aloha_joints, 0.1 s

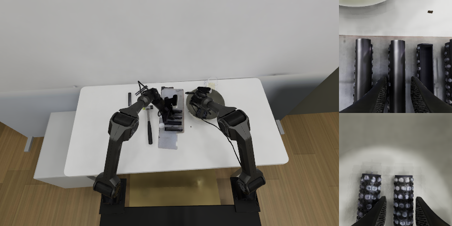R joints 28 131 -91 -32 54 66, 453 -187 32, 31 -36 -88, -36 -90 24, 29. L joints -23 135 -99 -36 57 88, 397 14 32, -10 -49 -87, -99 7 8, 29. Camera -131 38 1007, 49 -1 -87, -3 -100 -1
[-0.398, 2.355, -1.726, -0.634, 0.998, 1.531, 0.29, 0.481, 2.285, -1.590, -0.562, 0.939, 1.146, 0.29]

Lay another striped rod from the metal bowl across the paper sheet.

[-0.399, 2.355, -1.726, -0.634, 0.997, 1.531, 0.29, 0.467, 2.303, -1.576, -0.575, 0.915, 1.161, 0.29]
